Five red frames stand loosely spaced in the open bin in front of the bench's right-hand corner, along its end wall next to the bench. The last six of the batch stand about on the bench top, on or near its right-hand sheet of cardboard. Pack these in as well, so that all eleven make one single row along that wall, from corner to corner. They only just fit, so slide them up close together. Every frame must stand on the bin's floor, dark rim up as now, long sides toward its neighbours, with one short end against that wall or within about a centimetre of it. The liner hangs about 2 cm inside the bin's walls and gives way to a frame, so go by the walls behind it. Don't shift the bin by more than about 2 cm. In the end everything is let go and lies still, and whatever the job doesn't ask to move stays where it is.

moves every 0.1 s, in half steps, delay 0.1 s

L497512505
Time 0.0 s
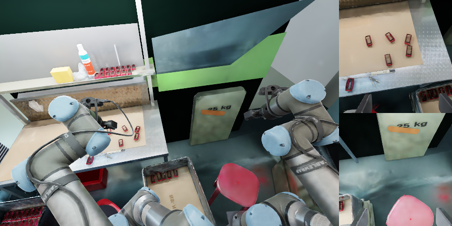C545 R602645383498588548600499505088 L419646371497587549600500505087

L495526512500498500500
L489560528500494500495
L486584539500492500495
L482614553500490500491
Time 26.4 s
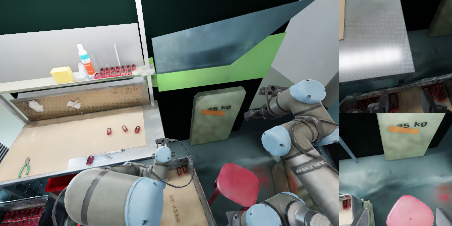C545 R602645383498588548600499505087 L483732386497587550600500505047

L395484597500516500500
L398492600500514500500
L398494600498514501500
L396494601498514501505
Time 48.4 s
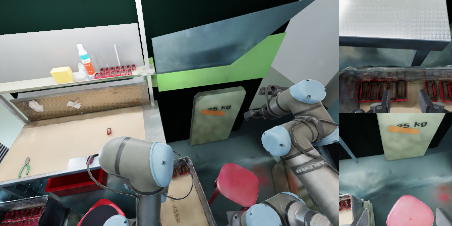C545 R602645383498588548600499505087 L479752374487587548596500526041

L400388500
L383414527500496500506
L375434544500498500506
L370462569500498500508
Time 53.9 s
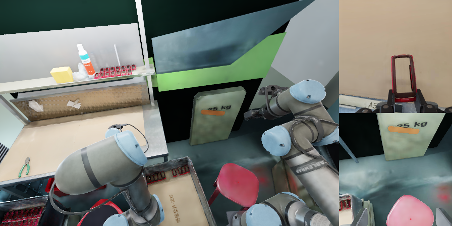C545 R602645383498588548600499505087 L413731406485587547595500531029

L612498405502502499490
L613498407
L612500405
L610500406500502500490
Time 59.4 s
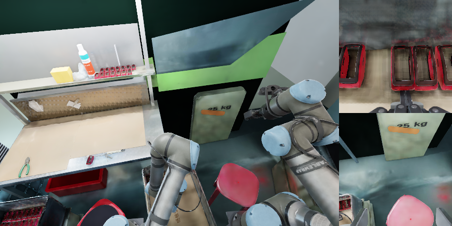C545 R602645383498588548600499505087 L501807374487587548597500526000

L501486498
L504474493
L503444480
L500422473
L474398476500502500514
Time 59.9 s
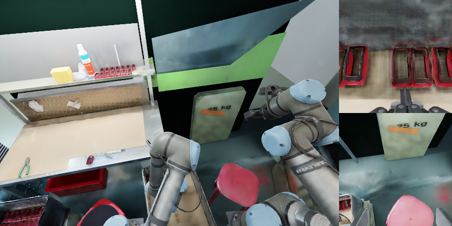C545 R602645383498588548600499505087 L501801372487587548597500526000

L449392483
L424386489500504500509
L419382492
L415382493502506499500
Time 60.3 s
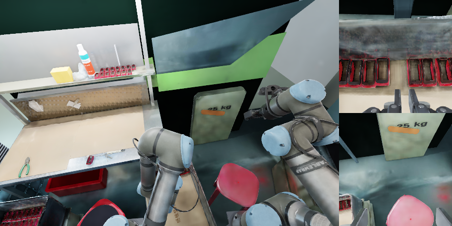C545 R602645383498588548600499505087 L492781369488587548597500524012

L417382493500504500504
L416382491500506500510
L415382493500504500509
L410386493500504500510
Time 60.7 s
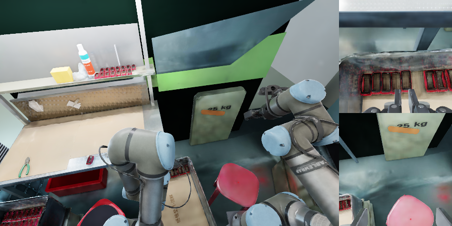C545 R602645383498588548600499505087 L476759367490587549598500521016

L410388493500504500505
L400398491500506500510
L390408492500506500505
L374430495500506500510
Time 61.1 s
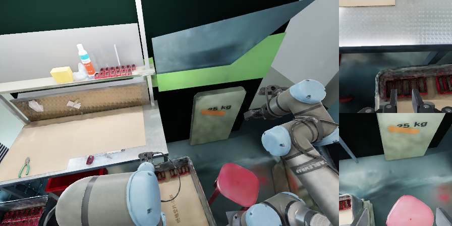C545 R602645383498588548600499505087 L459739366491587549598500518026

L368442496502506501505
L362466498500508500509
L360476499500508500500
L356486500500508500507
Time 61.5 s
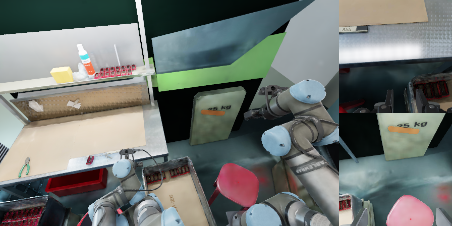C545 R602645383498588548600499505087 L435730365493587549599500513035

L354488500502508501500
L354490500500508500507
L356490500500508500505
L356490500500508500508
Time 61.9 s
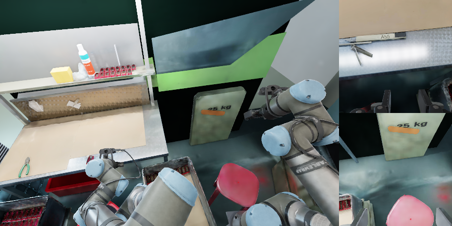C545 R602645383498588548600499505087 L408728366496586550600500508042

L356490500500508500505
L356492500499508498508
L356492500499508498500
L363494500500506500507
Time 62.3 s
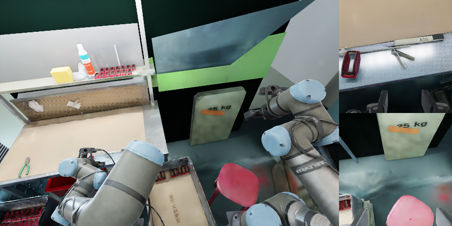C545 R602645383498588548600499505087 L382726366498587550600500503050

L369494500500506500500
L400516508500506500505
L427538515
L466546518
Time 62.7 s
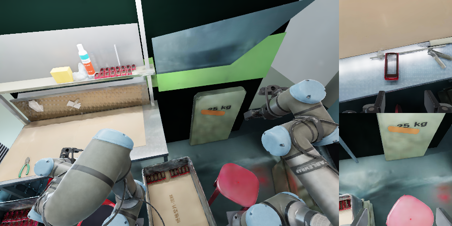C545 R602645383498588548600499505087 L360727366500587550600500499056

L484538515
L498520509
L501510504
hold
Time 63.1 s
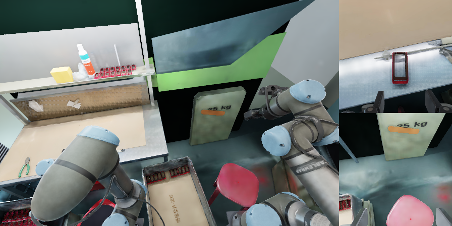C545 R602645383498588548600499505087 L356733369500586550600500499058

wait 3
L499508502
L498516507
L497536518
L497550526
L497560532
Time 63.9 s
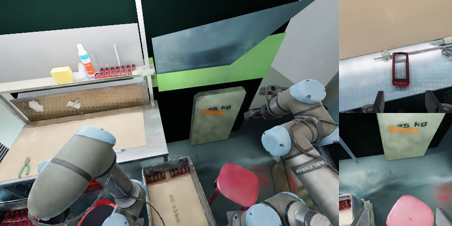C545 R602645383498588548600499505087 L356737371501587550600500499058

L497560532500502500500
L496544524
L497530518
L498512509500500500460
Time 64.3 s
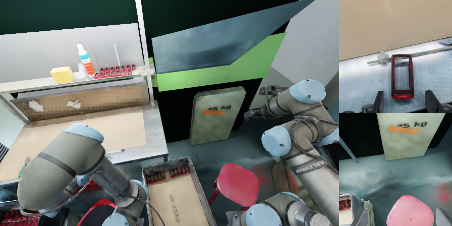C545 R602645383498588548600499505087 L356746376501587550600500498058

L497506505500500500460
L498500501500500500460
L498500501500500500468
L498500501500500500482
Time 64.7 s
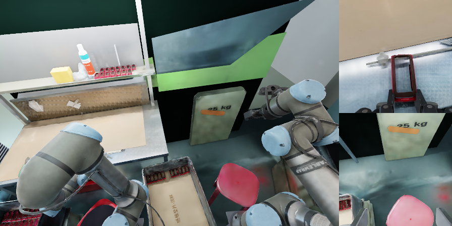C545 R602645383498588548600499505087 L356747376501587550600500498029

L498500501500500500482
L498500501500500500482
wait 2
L499486498
L499472498
L507438496
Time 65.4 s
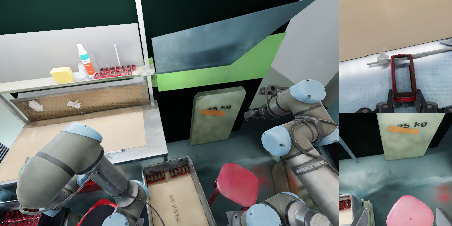C545 R602645383498588548600499505087 L356746376502587550600499498029

L515414494
L549416490501498502490
L578434488501494502490
L621470486500492500490
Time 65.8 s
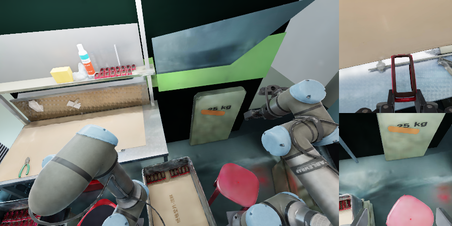C545 R602645383498588548600499505087 L361733375501587550600500499029

L639486485500492500490
L652500485500492500490
L650500486500490500490
L650502486500490500490
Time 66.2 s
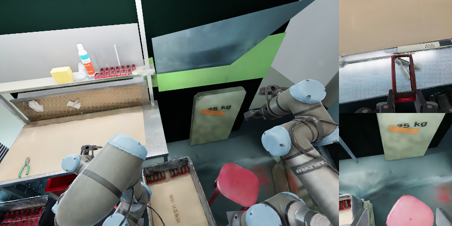C545 R602645383498588548600499505087 L386731372498587550600500504029

L650502486500492500490
L650500486501492502490
L649500484501492502490
L649500484500490500490
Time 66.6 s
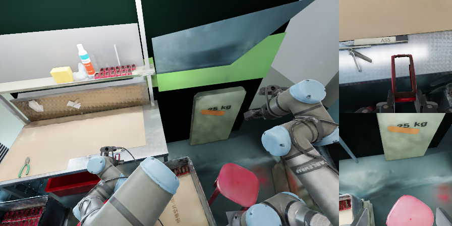C545 R602645383498588548600499505087 L414731370495587550600500510029

L649502484500490500490
L650514486502490499490
L647526485502492499490
L640552487500492500490
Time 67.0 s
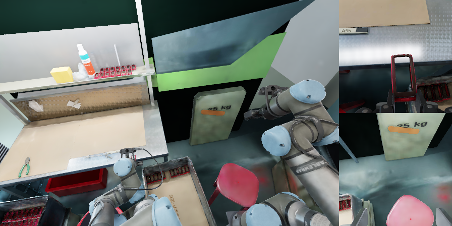C545 R602645383498588548600499505087 L441732367492586550599500516029

L633568486498494501490
L619594488498494501490
L608604492500494500490
L594618496
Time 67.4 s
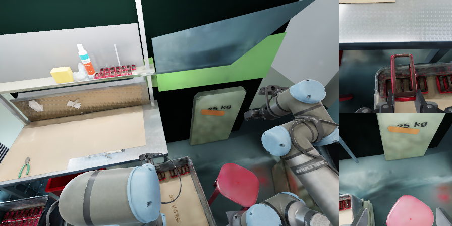C545 R602645383498588548600499505087 L464745365490587549598500520029

L590620495500496500490
L586624496500496500490
L588622493500494500490
L578612496
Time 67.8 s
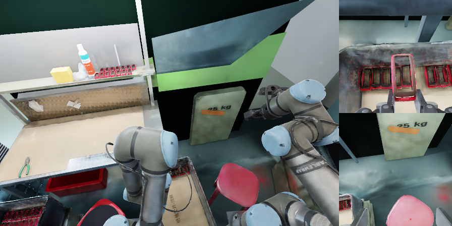C545 R602645383498588548600499505087 L481768364488587548597500523029

L572600496500496500490
L549568498
L534546496
L512518499
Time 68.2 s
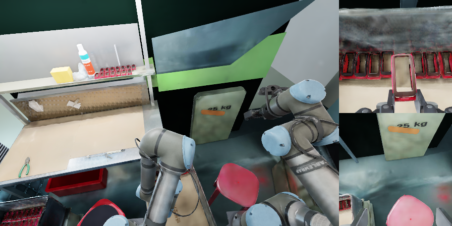C545 R602645383498588548600499505087 L493784364487587548597501525029

L506508498
hold
hold
L498512507
L496524514501502498490
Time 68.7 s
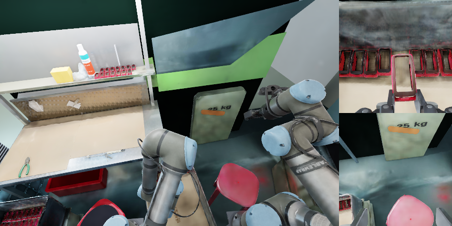C545 R602645383498588548600499505087 L494786364487587548597501525029

L491556526
L489576532500506500490
L491582527
L495570518
